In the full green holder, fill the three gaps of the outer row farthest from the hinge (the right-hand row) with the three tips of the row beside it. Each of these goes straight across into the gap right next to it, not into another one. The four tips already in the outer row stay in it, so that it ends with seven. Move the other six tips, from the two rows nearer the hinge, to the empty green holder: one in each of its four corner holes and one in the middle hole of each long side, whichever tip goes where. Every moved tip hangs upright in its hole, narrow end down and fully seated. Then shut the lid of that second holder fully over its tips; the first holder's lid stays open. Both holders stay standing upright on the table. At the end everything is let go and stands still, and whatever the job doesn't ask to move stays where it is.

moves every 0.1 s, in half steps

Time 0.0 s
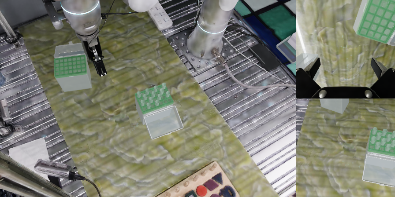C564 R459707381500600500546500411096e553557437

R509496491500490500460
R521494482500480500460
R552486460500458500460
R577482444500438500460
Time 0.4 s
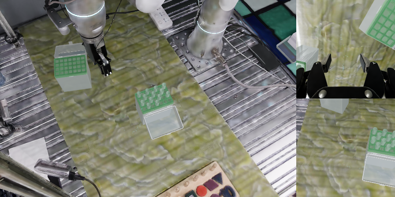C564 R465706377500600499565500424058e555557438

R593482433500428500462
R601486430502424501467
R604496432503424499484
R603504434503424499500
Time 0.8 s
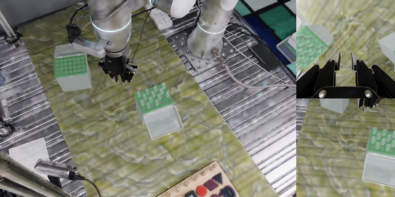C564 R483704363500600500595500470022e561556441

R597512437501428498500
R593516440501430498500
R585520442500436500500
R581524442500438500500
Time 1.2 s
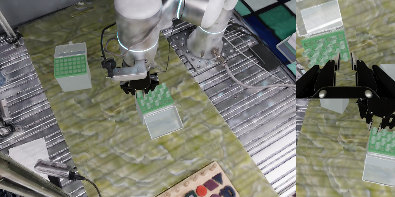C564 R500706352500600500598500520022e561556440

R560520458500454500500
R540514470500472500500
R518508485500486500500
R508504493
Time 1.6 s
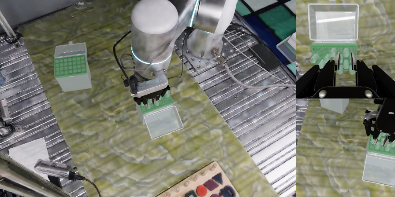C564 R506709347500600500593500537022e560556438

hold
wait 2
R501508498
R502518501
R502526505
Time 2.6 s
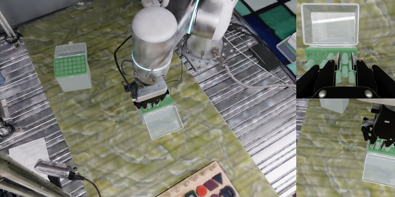C564 R506715346500600500593500537022e556557435

R501506503
hold
hold
hold
R499500502500500500478
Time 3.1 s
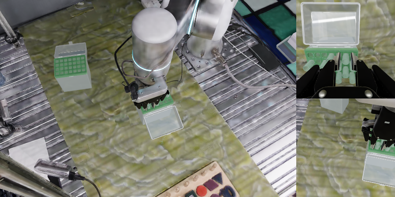C564 R506715346500600500593500537022e556557435

R499500502500500500478
R499500502500500500479
R500500500500500500486
R500500500500500500486
R500500500500500500486
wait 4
R497486494499500502490
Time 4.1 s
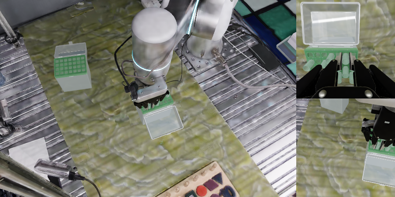C564 R506715346500600500593500537014e556557435

R494470485496500503490
R496446486
R497430489
R495420488
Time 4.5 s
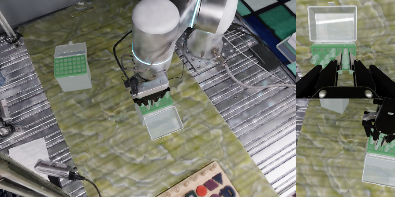C564 R506706345499600500593501538014e560556439

R496418491
R496420491
R494420490
R496408491
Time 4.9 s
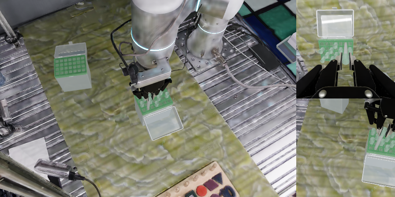C564 R506692345499600500593501538014e566556445

R495396493
R482392499
R473394508
R430436532500504500490
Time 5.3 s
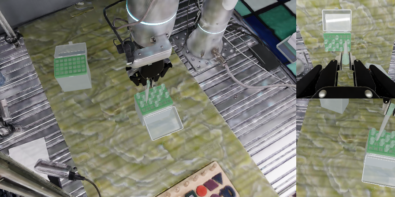C564 R503673346499600499592501539014e570556449

R389476548
R366504563502506497490
R365508565502506497490
R364506559501506498490
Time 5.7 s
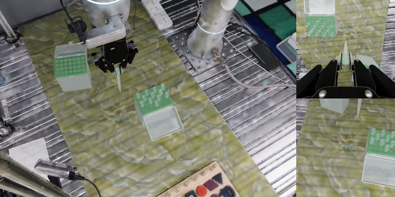C564 R478672357499600500592501539014e564556444

R365506557
R363506556
R360504557
R360504557
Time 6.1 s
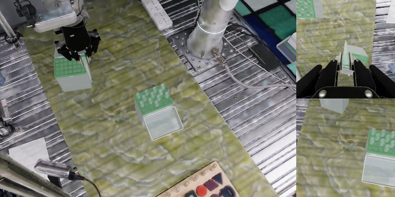C564 R452673367499600499592501539014e553557437

R359504559502504501490
R364506559
R368506559
R397522550
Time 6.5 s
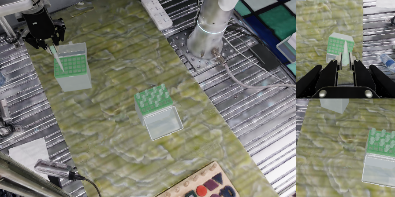C564 R427674377499600500592501539014e540561431

R421538538501506498490
R461544517
R482538504
R497520498
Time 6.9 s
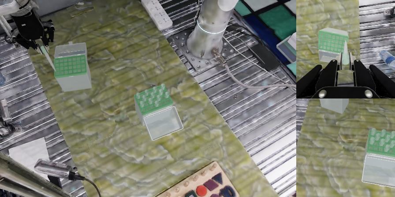C564 R419680381499600501593501537014e533564428

R500508500
hold
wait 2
R503508499
R503512499
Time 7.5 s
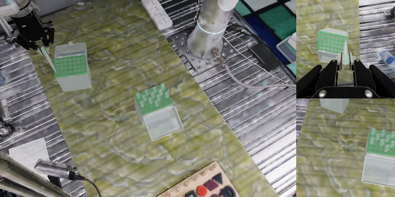C564 R419682381499600501593501537014e532564428

R504518500
R504520500
R507524504
R507526504
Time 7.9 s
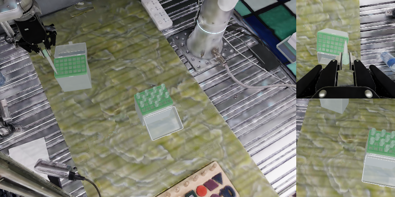C564 R419685380499600500593501537014e532565427

R509548505502500497490
R509566505
R509582508
R509586508
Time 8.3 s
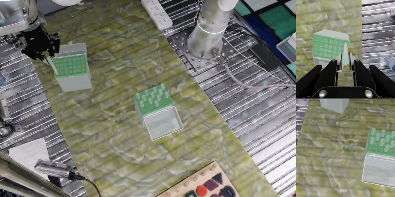C564 R419697380499600500593500537014e528566426

R508586507
R506584506
R504568505
R503554504500500500490
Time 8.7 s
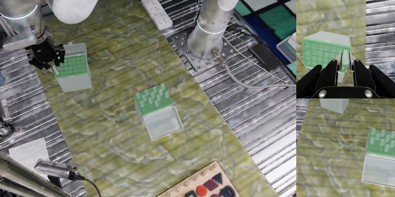C564 R419711380500600500593500537014e524569423

R499536502
R501528503
R499516502
R499506502
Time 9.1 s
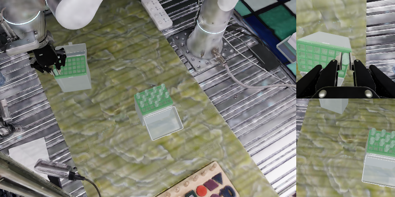C564 R419715380500600500593500537014e522570422

hold
hold
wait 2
R502502501500500500514
R502502501500500500508
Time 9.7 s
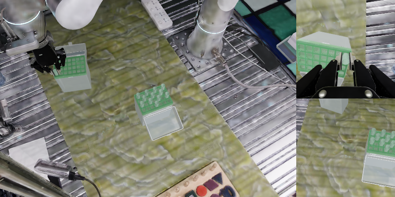C564 R419715380499600500593500537019e522570422

R502502501500500500508
hold
hold
R498496499
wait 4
R497484498
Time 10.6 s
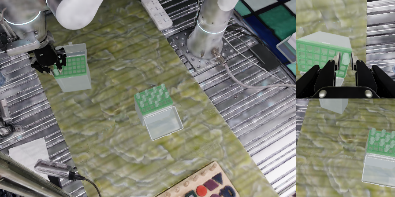C564 R419715381499600500593500537022e523570423

R493468496499500502500
R503440495
R519420495
R569440479500500500500
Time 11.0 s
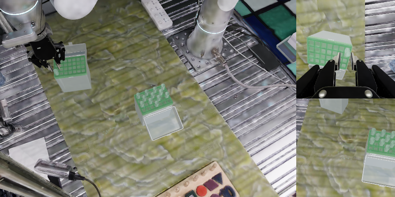C564 R421705380499600500593501536022e528567425

R616472464501498498500
R653500452502494497500
R655506449502494497500
R650504453
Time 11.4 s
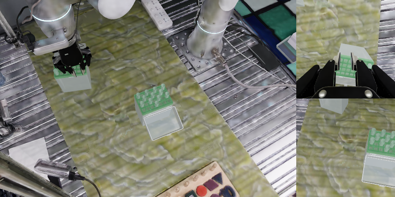C564 R447703371500600500593500536022e542560431

R648502452
R648502452500494500500
R648502452499494502500
R650504453
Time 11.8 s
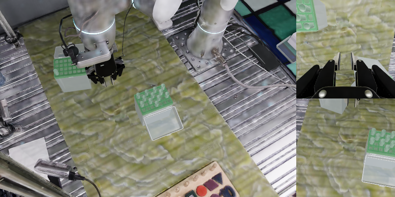C564 R474703362499600500593501536022e555557437

R650504453501494498500
R648504452501492498500
R647504454502494501500
R633512462502494501500
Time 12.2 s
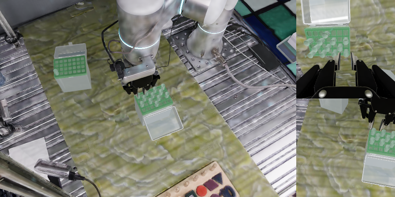C564 R501703353499600500593501537022e563556442

R617520467501492498500
R570530482
R529534489
R509524500
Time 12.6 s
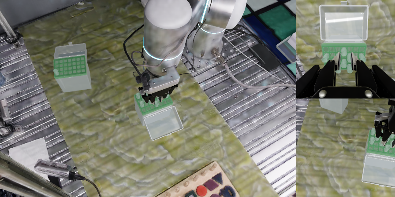C564 R513708349499600500592501539022e564556442

R507514504
R504504500
R504502497
R503502499
R503502499
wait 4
R501510503
R504518505
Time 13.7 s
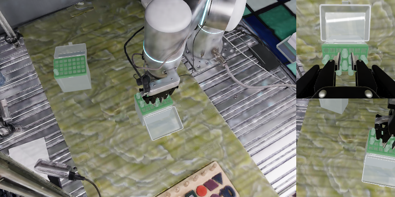C564 R513710348500600500592500539022e563556441

R505526507
R503530506
R502526501
R500524500
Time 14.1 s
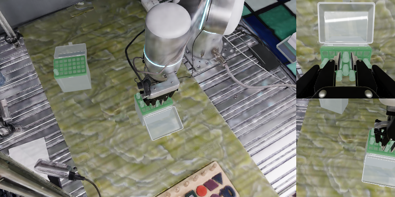C564 R514714349500600501592500539022e561556439

R498514499
R501506503
hold
hold
hold
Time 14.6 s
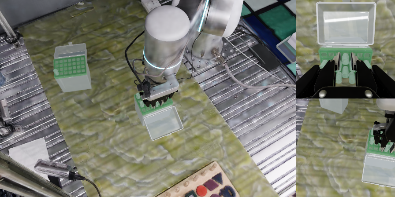C564 R513715348500600501592500539022e559556438

R499500502499500502478
R499500502499500502478
R499500502500500500479
R500500500500500500486
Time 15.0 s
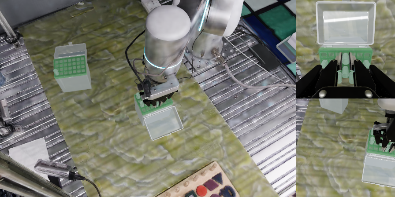C564 R513716349499600501592500539014e560556438

R500500500500500500486
R500500500500500500486
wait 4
R498486495497500501490
R497470489
R497446489496500503490
R495430488
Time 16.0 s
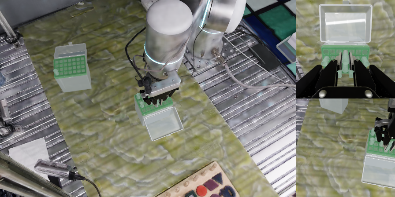C564 R514711348499600500592501540014e562556440

R496422491
R494420490
R494420490
R492420489
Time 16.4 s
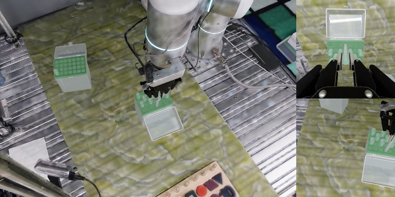C564 R514696348499600500592501540014e569556448

R492408489
R494396490
R483392497
R475394509497500501490
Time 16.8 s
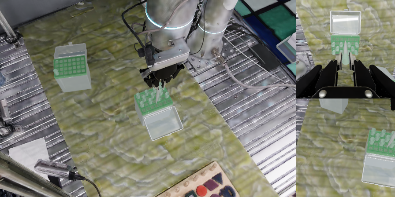C564 R513678349499600500591501541014e574557453

R430436534
R390474549498504499490
R370502569502508497490
R365506569501506498490
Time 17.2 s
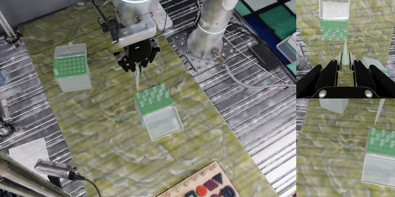C564 R493672358500600499591501542014e573556452

R367506565503506499490
R366504563500506500490
R366504560
R361504564500506500490
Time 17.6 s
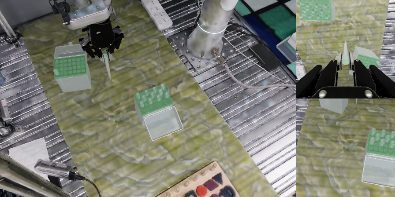C564 R468673370500600500591500542014e565556445

R360504562500506500490
R361504560
R360502562
R361502564501504503490
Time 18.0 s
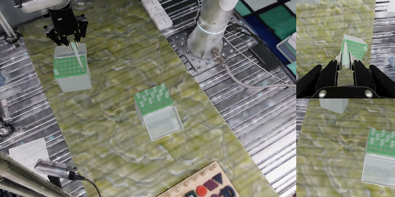C564 R442673381499600500591501542015e552558437

R363504568
R368506568
R398524555501506498490
R425540540501506498490
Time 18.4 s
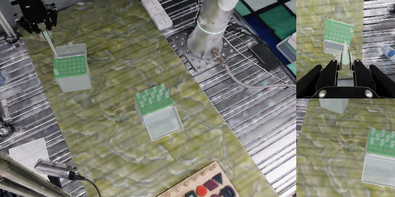C564 R421675391498600500592501540015e539561431

R462544518
R482538504
R494520499
R499510502
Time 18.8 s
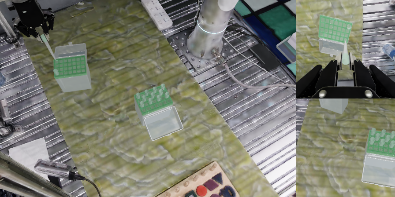C564 R417682393499600501592500539015e534563429

hold
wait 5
R501504498
R504510497
R505516498
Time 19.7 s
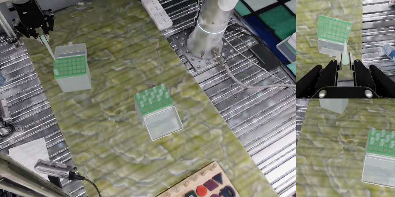C564 R416683393499600500592501539015e533564429

R504518500
R504522500
R506526501
R509546505502500497490
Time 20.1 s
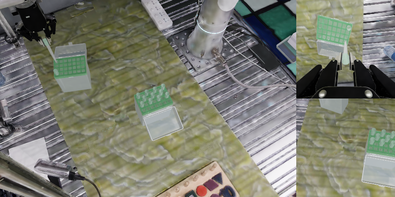C564 R417687393499600500592501540015e532564428

R508566507
R508580507
R509584508
R509582505
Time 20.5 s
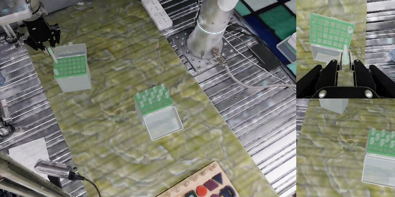C564 R417701393499600500592500540015e528566426

R507582504
R505568503
R505554503
R499534502499500502490
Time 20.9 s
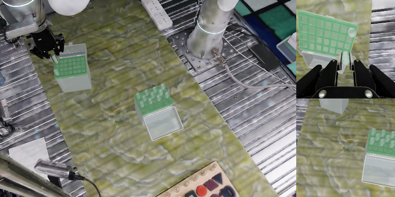C564 R417713393500600500592500540015e524569424

R498524499
R502514501
R502506501
hold
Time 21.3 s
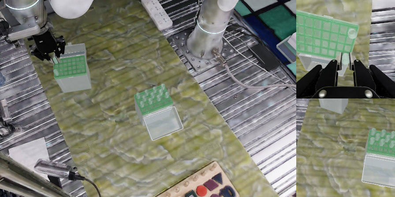C564 R416715393499600500592501540015e523569424

hold
R500502500500500500514
R500502500500500500508
R500502500500500500508
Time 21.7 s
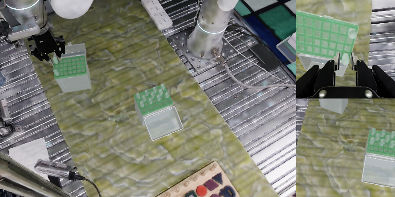C564 R416716394499600500592501540023e523569424

hold
hold
hold
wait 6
R497484498
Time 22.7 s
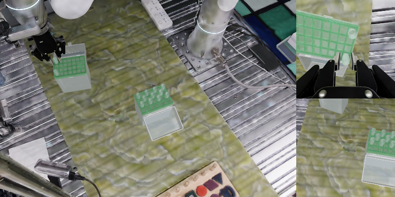C564 R416716393499600500592501540022e523569424

R493470496499500502500
R500440496
R512420495
R557438472500500500500
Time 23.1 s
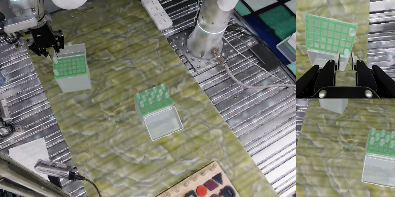C564 R417707393499600500592501539022e527567426

R599466450501500498500
R637494432
R640502429
R635500431
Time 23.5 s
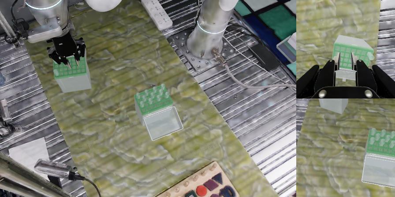C564 R441703380500600500593500537022e541561430

R635500431
R633500430
R632502432
R630502431
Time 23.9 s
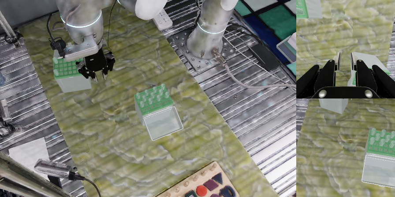C564 R466703366500600500593500537022e552557435

R630500431
R632500432
R632500432
R615512443
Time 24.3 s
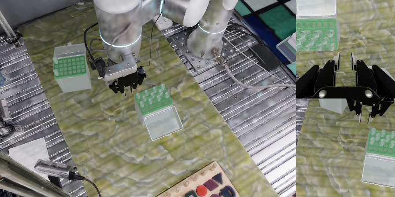C564 R490704353500600500593500537022e559556438

R598520452
R559528473
R526532487502498501500
R505522498
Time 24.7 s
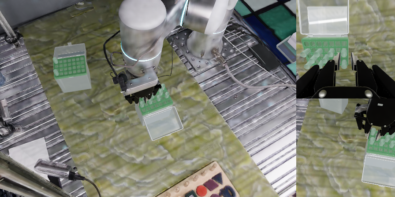C564 R500708348499600500593501538022e559556437

R507512504
hold
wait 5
R501510503
R502518505
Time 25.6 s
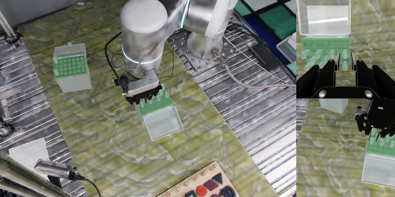C564 R500710348499600500592501538022e558557436

R503526506
R502528505
R501526503
R498522499
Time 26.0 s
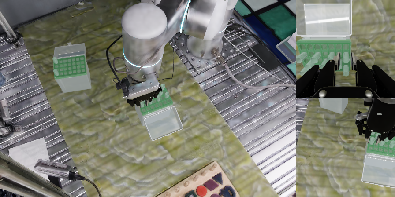C564 R500714348499600500592501538022e556557434

R498512499
R499504502
hold
hold
